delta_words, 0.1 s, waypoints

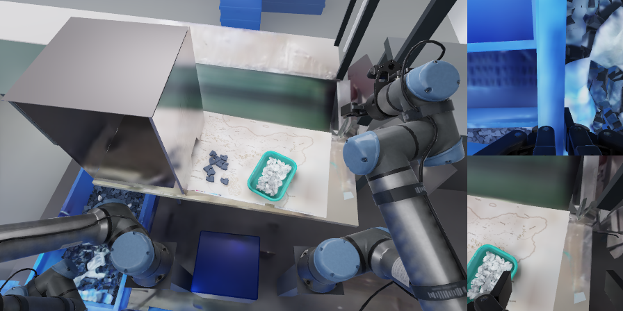R 379 602 511, 3 88 48, 100 -1 -4, 88. L -649 1178 36, 1 100 1, 13 -1 99, 10. Camera 1035, 0 85 52, 100 0 0

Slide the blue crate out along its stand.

L left 5 up 2 near 31 tipleft 1 close 10
